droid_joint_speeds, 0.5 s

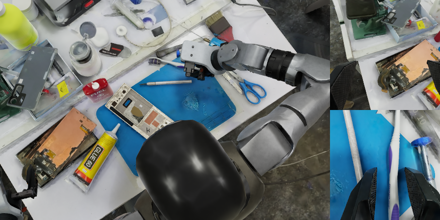R joints -20 -73 37 -14 52 32 17, 247 -174 15, 39 43 -82, 73 -68 -1, 29. L joints 0 48 51 -39 -2 80 -79, 233 285 174, 76 -28 -59, -34 -94 2, 82. Camera 36 41 1007, 15 -10 -98, -55 -83 0

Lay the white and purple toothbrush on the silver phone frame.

[-0.01, 0.01, 0.00, 0.04, 0.00, -0.02, 0.06, 1.00, 0.00, 0.00, 0.00, 0.00, 0.00, 0.00, 0.00, 0.00]
